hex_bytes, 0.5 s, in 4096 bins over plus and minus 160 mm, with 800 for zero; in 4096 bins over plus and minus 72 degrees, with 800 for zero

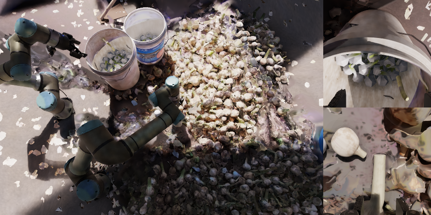R 91 1249 329, 11 96 -24, 87 2 49, 40. L -444 926 591, 42 88 23, -49 1 87, 88. Camera 1352, 0 96 26, 100 0 0

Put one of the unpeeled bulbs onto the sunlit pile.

7B27D2B1C6918188C48B8800800800800800800001
